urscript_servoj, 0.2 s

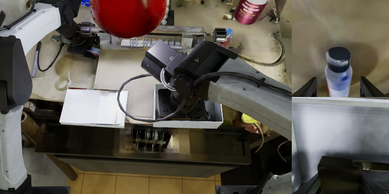R joints 49 95 82 -75 0 47, 203 -82 141, 3 4 -100, 3 -100 -3, 42. L joints -11 136 110 -52 17 -82, 485 170 15, 13 -33 -94, 92 -31 24, 49. Camera 3 1 705, 40 -1 -91, -1 -100 1
servoj([0.8465, 1.6556, 1.4353, -1.3032, 0.0027, 0.8150]) # right
rq_move(145) # right
servoj([-0.1844, 2.3738, 1.9151, -0.9121, 0.3003, -1.4271]) # left
rq_move(129) # left

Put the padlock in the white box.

servoj([0.8432, 1.6636, 1.4425, -1.3156, -0.0056, 0.8091]) # right
rq_move(171) # right
servoj([-0.1830, 2.3769, 1.9132, -0.9122, 0.2985, -1.4251]) # left
rq_move(128) # left
